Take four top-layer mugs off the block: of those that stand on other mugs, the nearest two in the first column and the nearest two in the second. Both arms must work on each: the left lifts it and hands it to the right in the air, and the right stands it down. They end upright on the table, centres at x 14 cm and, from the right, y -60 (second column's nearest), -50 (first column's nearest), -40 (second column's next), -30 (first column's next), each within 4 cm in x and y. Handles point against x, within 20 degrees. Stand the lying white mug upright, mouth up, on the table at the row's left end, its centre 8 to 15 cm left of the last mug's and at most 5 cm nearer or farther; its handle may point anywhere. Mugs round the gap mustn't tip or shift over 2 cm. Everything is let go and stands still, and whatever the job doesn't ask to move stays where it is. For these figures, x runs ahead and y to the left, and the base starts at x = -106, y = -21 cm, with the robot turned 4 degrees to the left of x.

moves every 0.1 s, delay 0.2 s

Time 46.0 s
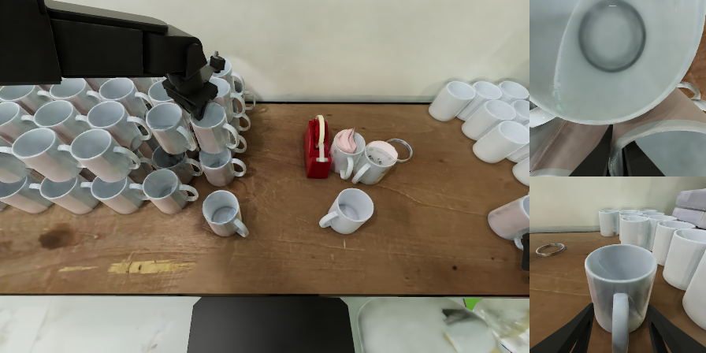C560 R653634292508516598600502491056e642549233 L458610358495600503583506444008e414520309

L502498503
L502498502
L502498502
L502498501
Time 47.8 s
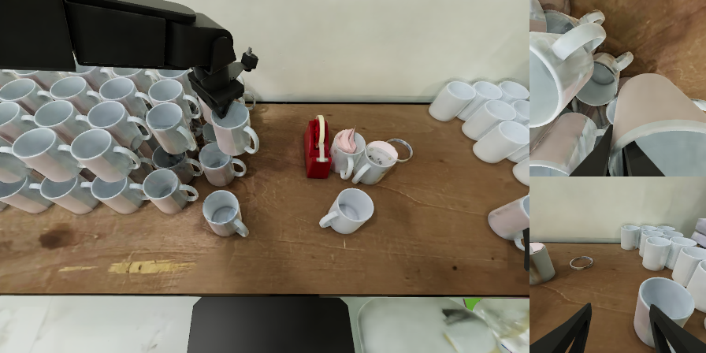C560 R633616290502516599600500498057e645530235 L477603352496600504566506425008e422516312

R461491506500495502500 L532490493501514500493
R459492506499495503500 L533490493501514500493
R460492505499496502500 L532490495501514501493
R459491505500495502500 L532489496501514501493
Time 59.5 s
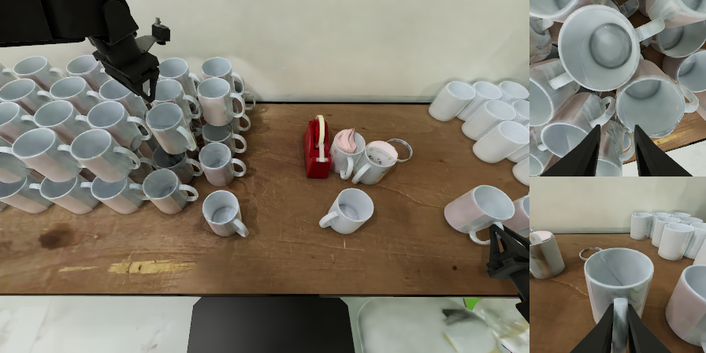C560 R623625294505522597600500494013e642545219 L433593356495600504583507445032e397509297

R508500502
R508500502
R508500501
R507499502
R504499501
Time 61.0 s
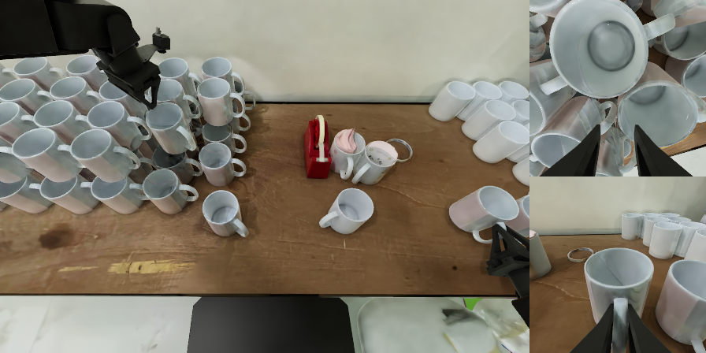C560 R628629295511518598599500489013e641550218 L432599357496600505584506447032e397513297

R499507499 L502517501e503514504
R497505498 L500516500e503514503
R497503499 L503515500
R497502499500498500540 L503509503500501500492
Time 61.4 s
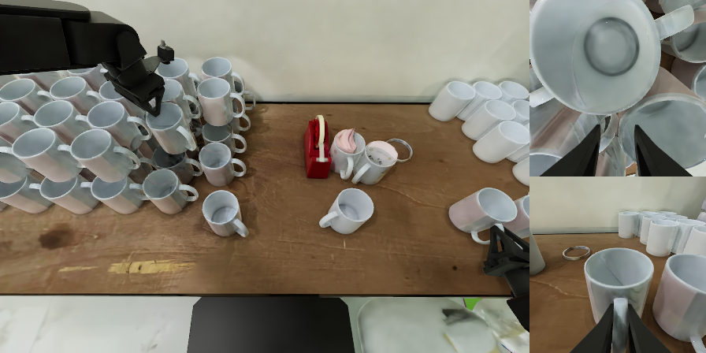C560 R629631295512518598599499488013e640552217 L432605356495600504584507446032e398516298

R496502499500498500540 L503507503500501501492
R498504498499499500538 L503504503500500501472
R499504497499500500517 L503502502500501501477
R500503497499500500505 L502501502500501500491
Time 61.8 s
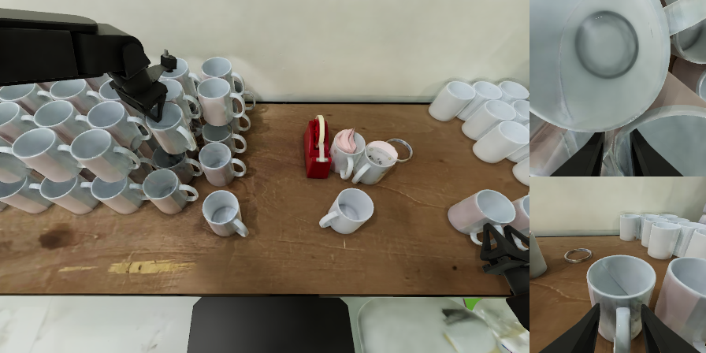C560 R629630296511516598599500489053e640553218 L432609356495600503584506446010e398519299

R499503497 L500501502500500500495
R499503497 L500501502500500501495
R499503498 L500500502501500501495
R499494494
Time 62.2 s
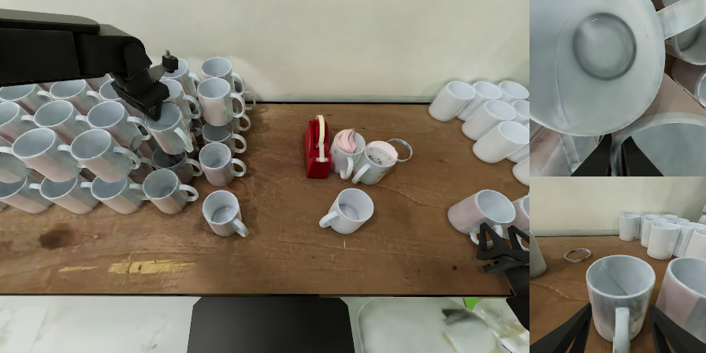C560 R629630296511516598599500489057e640553217 L433609356495600503584506446007e399519299

R499485490
R495475487
R496465490
R489465495501497501500 L501495499
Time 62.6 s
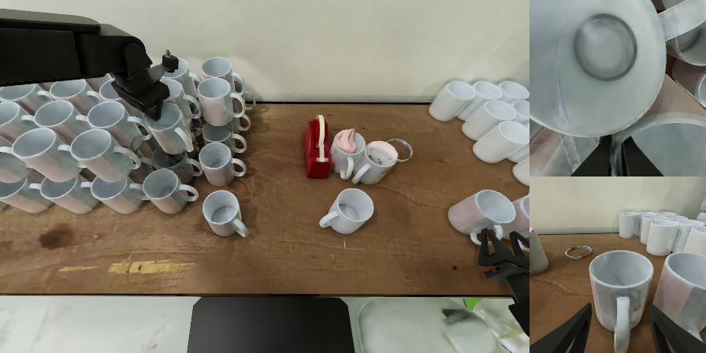C560 R629628291513518598599499487057e641548217 L433609357495600504584506446007e399519299

R481471496500496501500 L502491498
R471478501500496502500 L505487496
R465483506500495502500 L510483494500502499494
R461485509501494503500 L517480495500504499494
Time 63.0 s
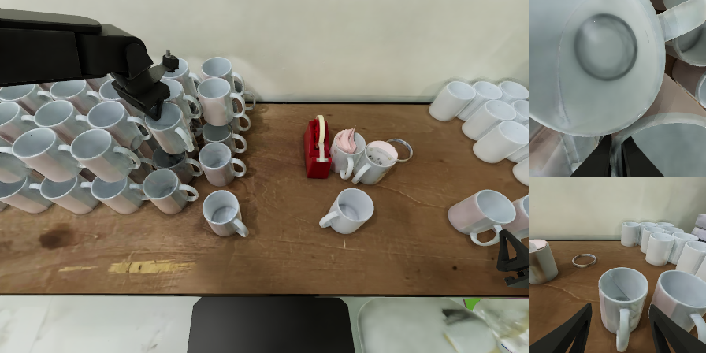C560 R626618289510517598599498490057e644539219 L433609356494600504584507446007e399519299

R460487509500494503500 L521480497501504499495
R459487511501494503500 L530485496502505499495
R458486511501493503500 L538487495501507498494
R458488510501494503500 L544487494500509498495
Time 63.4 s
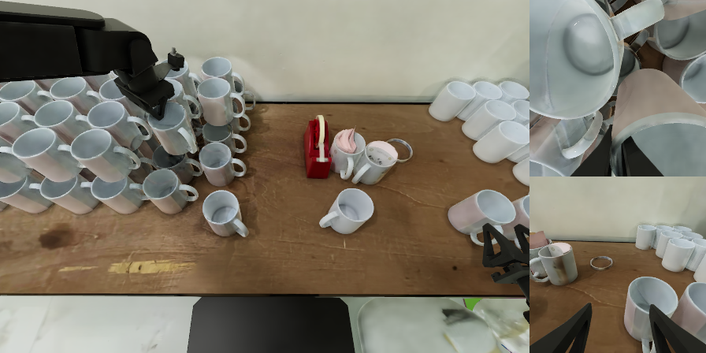C560 R614614292503519598600497497057e644539220 L438606353493600503583507444007e399517300

R458487509501495503500 L541486496501508498495
R458487509501495504500 L540485497502507498495
R458487509501494504500 L539486496502507498494
R460486510501494503500 L540486496501508498495
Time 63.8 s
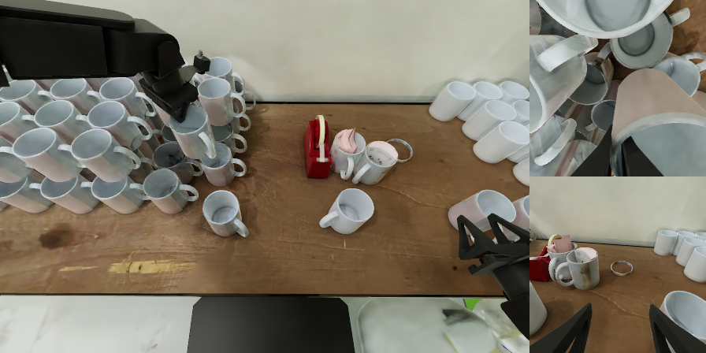C560 R597610295494520598600497506057e643545221 L453604350494600503577507437007e406517304

R459486509501495503500 L540486496501508499495
R459486508501495503500 L540485498501507499495
R458486508501494504500e493520510 L540485498501507498495
R460486509501494503500 L539486498502507498495
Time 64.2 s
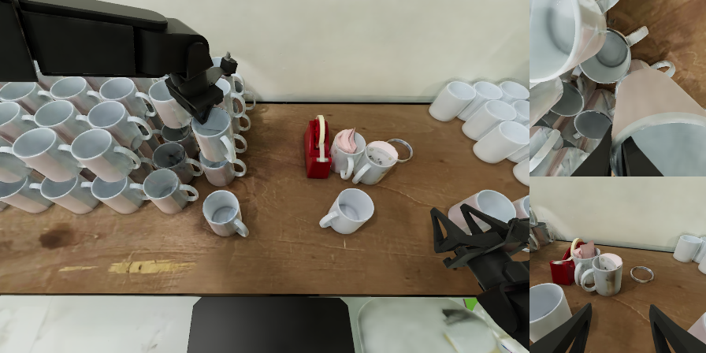C560 R583607298487521597599497514057e640552222 L467603348494600503571506430007e413516308

R461485509501494502500 L538486498502507499495
R460487508501494503500 L538486497501507499495
R460486508501494503500 L539485498501507498495
R461486509501495503500 L538486499501507498495
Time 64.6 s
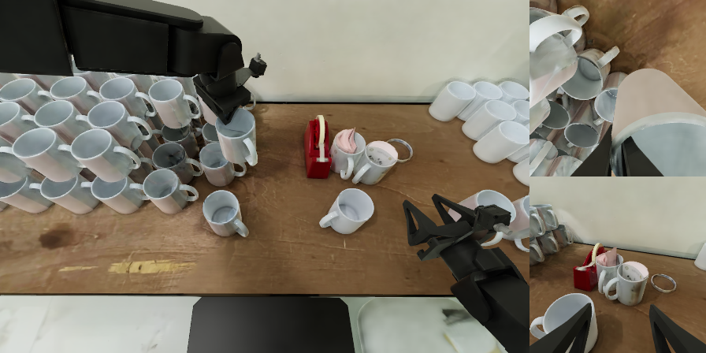C560 R571605301481521596598496521057e637559225 L479602346494600504566507425007e421516312

R461485508501494504500 L537486499501506499494
R461486508501494503500 L537486500501505499494
R463485508501494502500 L537486500501505498495
R462485508500495503488 L535486501501505498495e529486505
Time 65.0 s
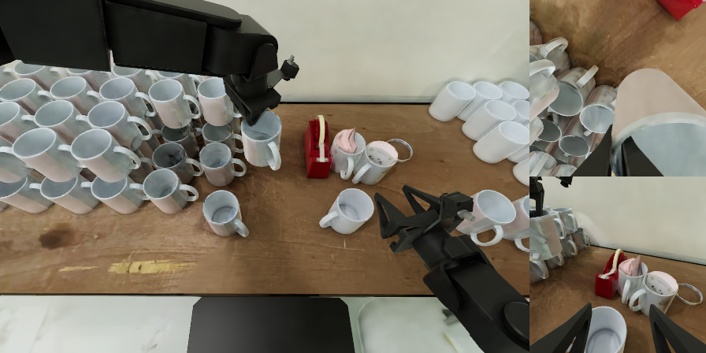C560 R557602304474522594596497528057e632569230 L493600344495600504558506419007e431516315

R466485507501495503488 L531487500501505499495e528485504
R475487505501496503494 L520488504503504501495
R481490503501497501500 L515492502501502500495
R482491503501497501500 L513493502500502500495
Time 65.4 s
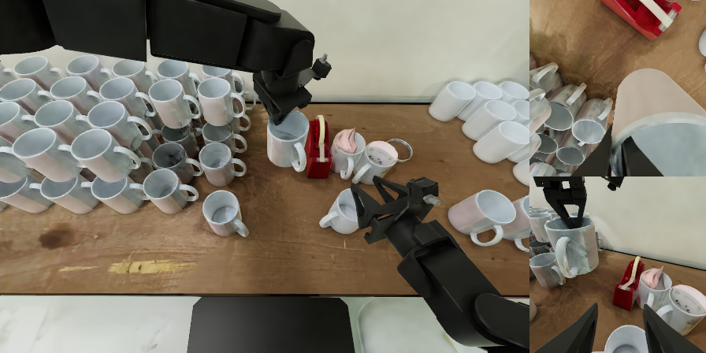C560 R543599308467523592594498534045e626577236 L508597342497600505551506414007e442514318

R481491504501497503500 L514493502
R485491503501498502500 L514492501501502499495
R490493502 L510492501e510490500
R491494502501498501500 L508492502500501499494e509489500
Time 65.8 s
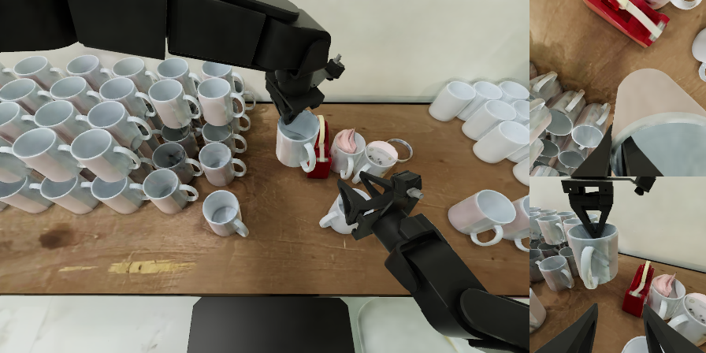C560 R538597309465522591593499537045e623580239 L511597342496600506549507413007e446513318

R491494502e497501509 L507491503
R492494503501498501500 L507493503501501500494
R490494502 L507493502
R492494502 L506493502
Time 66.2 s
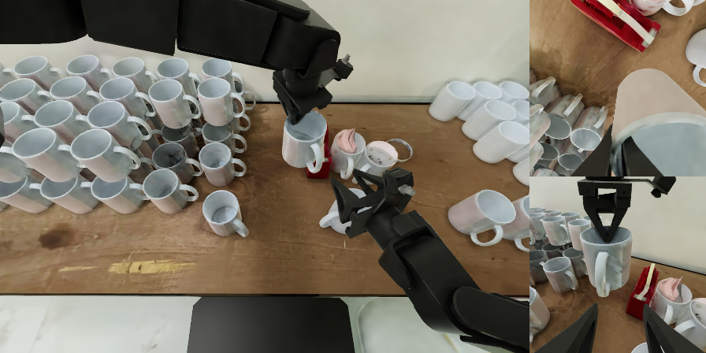C560 R534596309463522590592498539045e621582242 L515597341497600505548506412007e450512318

R493495501 L504493502
R497495501 L502493502
R499496501 L501493503
R499497500 L501493502
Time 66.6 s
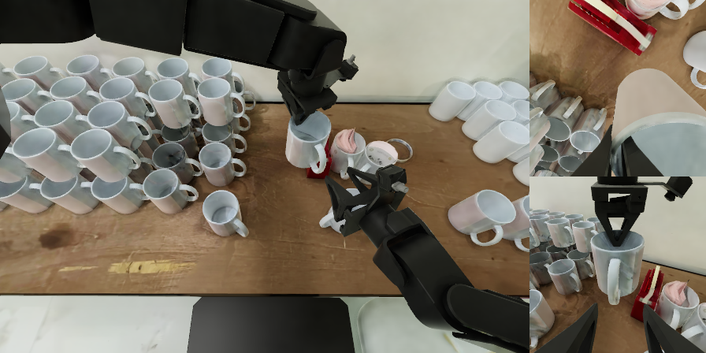C560 R532596310462522590592499540045e620583243 L516596341497600506547507412007e451512318

R499497500 L501493503
R499496500 L501494502
R500497501 L501496501
R500498501 L501498500
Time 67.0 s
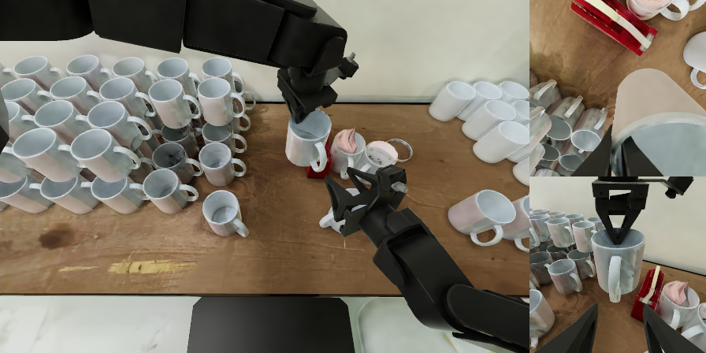C560 R532596310462522590592499540045e620583243 L516595342497600506548507412007e451511318

hold
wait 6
R496500505
R491499509500502500500
R487500515500503501500
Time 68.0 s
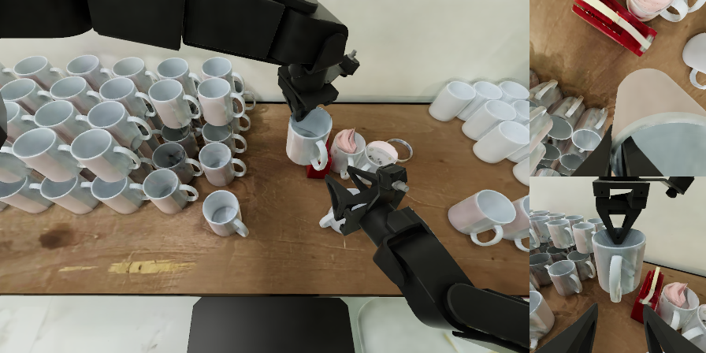C560 R532595310462522590592499540045e618584245 L517595342497600506548507412007e451511318

R484502516
R490506519
R493506520
R495507516
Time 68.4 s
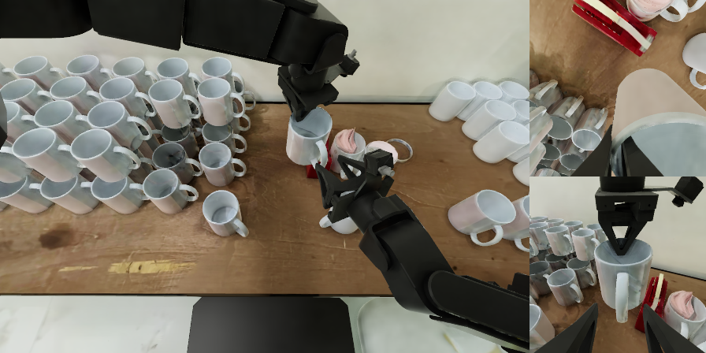C560 R527593316463520591593500538045e614587249 L517595342497600506548507412007e451511318

R496506513
R499506508499502499460
R501504505500502499460
R500504502499501499470
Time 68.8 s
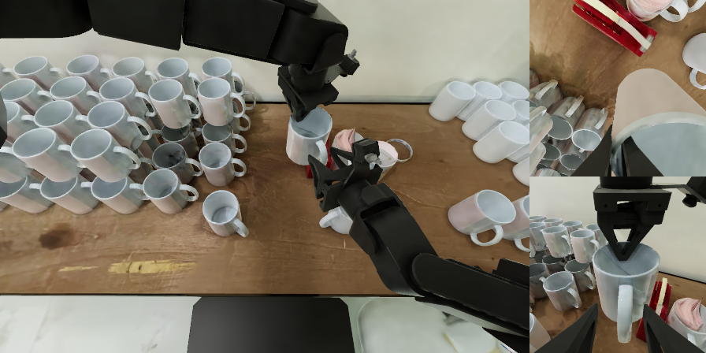C560 R525594320463521590592500538037e612588252 L517595342497600506548507412007e451511318

R499504501499500499488
R499504501500500500488
R499504501500500500488
R499504501 L500501500500501500527
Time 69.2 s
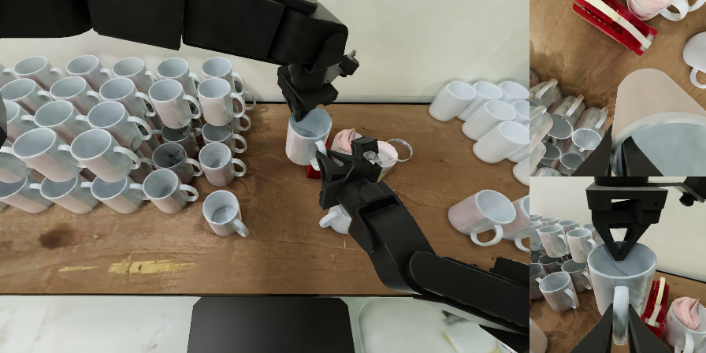C560 R525594321464521591593500537013e611588253 L516595342497600506548507412007e451511318

R499504500 L500501500500501500527
L500501500500500500520
R500496499 L499503499
R500495499 L499503498
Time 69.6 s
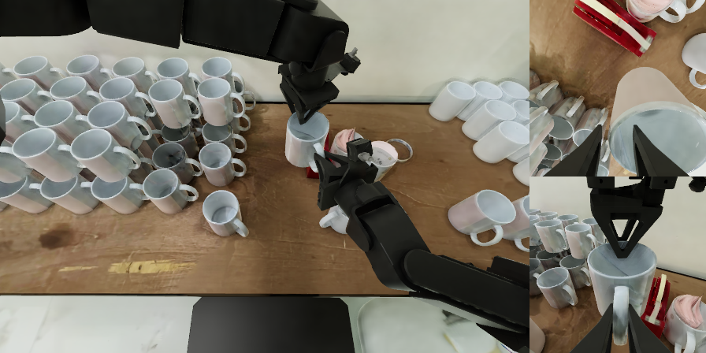C560 R525597321464523590593499537013e611588253 L517594342498600506547507412031e451510318

R500496499 L499503499
R500496499 L499503499
R500497499 L499494499
L499484499
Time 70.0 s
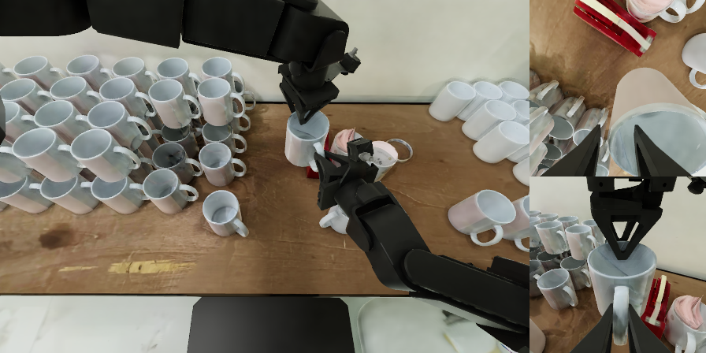C560 R525596321464522591593499537013e611588253 L517594342498600506547507412032e451509318

L499474501e499477496
L499467503e498472495
R510501497500501500490 L489473509502498501500
R518501494500503500490 L483485509500495501500
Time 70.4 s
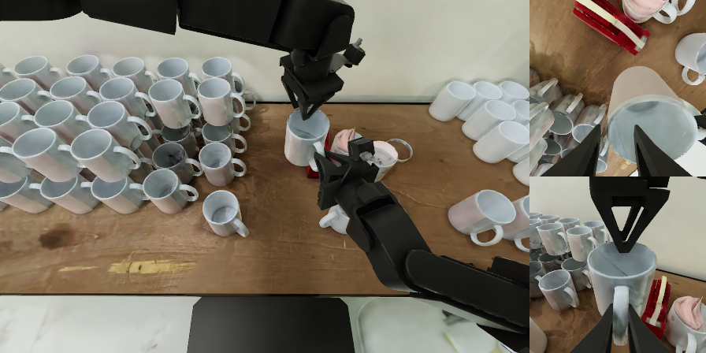C560 R525595321464522591593499537013e612588252 L517585343498600506547506412032e450505317

R528502490500504499490 L475495513500493500505
R535505488499505498490 L472500517500492500505
R538504487499505499490 L468502520500490500500
R535502487500505500490 L467504521500490500500e484498497
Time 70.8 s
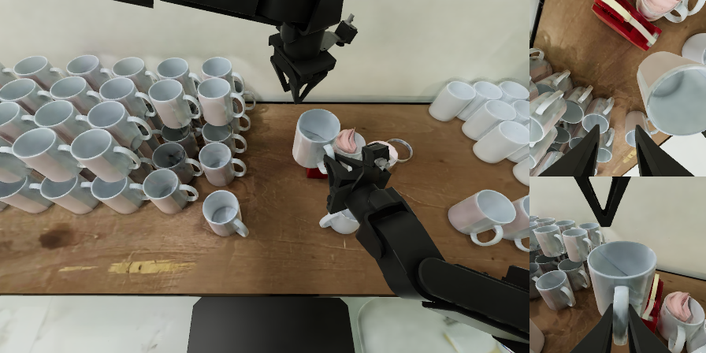C560 R531595318467521592594500534013e615586248 L511582346497600506552507415035e447501316

R536502487500505499490 L465506521499490500500e484499497
R536502487500505499490 L464504523500490502500
R537503487500505498490 L466503524501489501500
R537503487500505498490 L466504522501489500500
